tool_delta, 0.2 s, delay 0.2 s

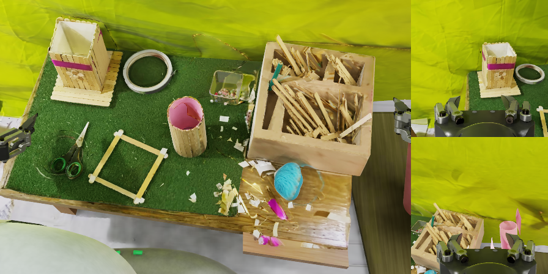R 251 632 336, -7 63 77, 100 0 9, 80. L -366 768 403, 16 56 81, 97 4 -22, 74. Camera 877, -6 91 41, 100 6 0

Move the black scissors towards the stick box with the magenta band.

R499497526493494506491 L494512499499489502491
